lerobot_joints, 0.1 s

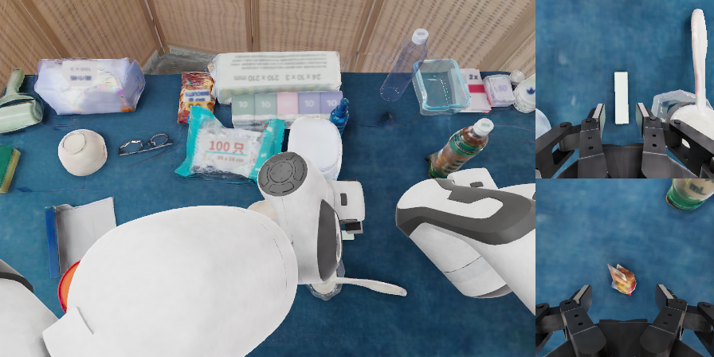R joints 8 14 -9 -148 42 172 -103, 465 -306 56, 20 5 -98, 28 -96 0, 71. L joints -27 21 -11 -134 -47 165 46, 433 -90 64, 4 -35 -94, -99 -11 0, 36. Camera 233 27 819, 37 3 -93, 11 -99 1
{"right_j1.pos": 8.0, "right_j2.pos": 14.5, "right_j3.pos": -9.4, "right_j4.pos": -148.4, "right_j5.pos": 42.0, "right_j6.pos": 171.7, "right_j7.pos": -103.3, "right_grip.pos": 83, "left_j1.pos": -27.4, "left_j2.pos": 21.4, "left_j3.pos": -10.8, "left_j4.pos": -134.2, "left_j5.pos": -47.1, "left_j6.pos": 165.3, "left_j7.pos": 46.4, "left_grip.pos": 42}

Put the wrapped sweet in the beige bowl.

{"right_j1.pos": 5.5, "right_j2.pos": 16.4, "right_j3.pos": -6.2, "right_j4.pos": -147.1, "right_j5.pos": 45.7, "right_j6.pos": 173.0, "right_j7.pos": -106.6, "right_grip.pos": 82, "left_j1.pos": -27.8, "left_j2.pos": 17.4, "left_j3.pos": -9.0, "left_j4.pos": -136.8, "left_j5.pos": -44.5, "left_j6.pos": 163.0, "left_j7.pos": 44.3, "left_grip.pos": 42}
